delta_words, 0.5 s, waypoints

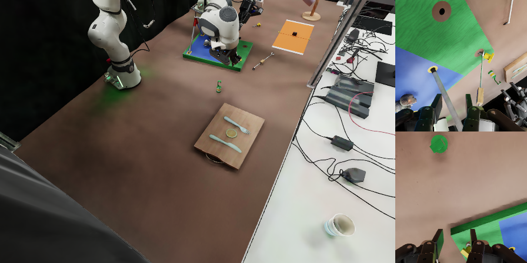R 167 708 959, 16 92 36, -73 -13 67, 40. L 240 691 1278, -41 62 -67, 49 -47 -73, 37. Camera 845, -2 83 56, 100 2 0

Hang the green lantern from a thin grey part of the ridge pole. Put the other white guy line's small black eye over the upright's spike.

R left 59 down 13 near 90 tipnear 22 ccw 30 tipleft 3 open 1 L right 66 down 21 near 43 tipnear 10 cw 34 tipright 34 close 1
